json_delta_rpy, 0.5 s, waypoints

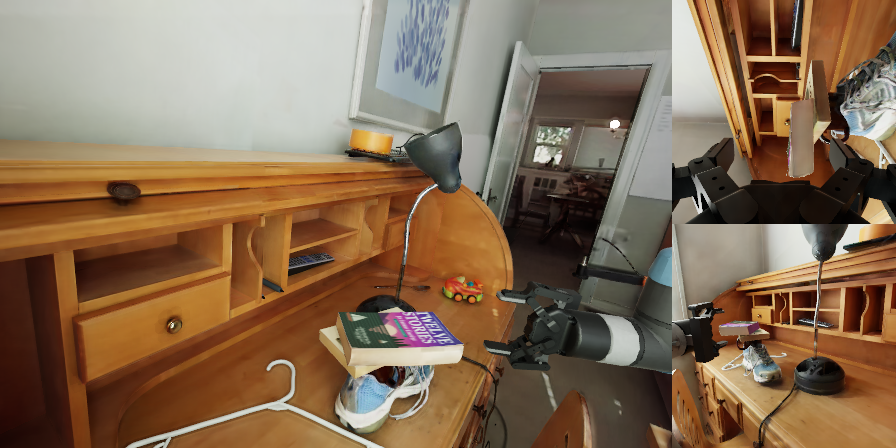R 498 -20 205, 86 51 1, 1 0 -100, 85. Camera 446 536 465, 56 -79 -25, -80 -59 11

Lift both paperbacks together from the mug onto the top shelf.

{"arm": {"position": {"x": 70.7, "y": 42.2, "z": -34.6}, "rotation": {"roll": 0.5, "pitch": 0.3, "yaw": 7.1}}}
